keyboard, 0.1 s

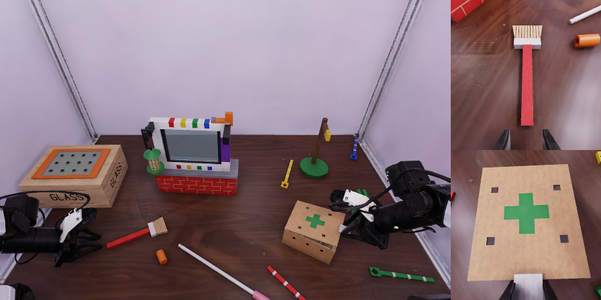R 296 566 368, -47 82 31, 51 -3 86, 25. L -352 621 371, 69 63 34, 44 0 -90, 30. Camera 663, -1 64 77, 100 1 0

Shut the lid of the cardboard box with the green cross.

R> f3 s1 x2
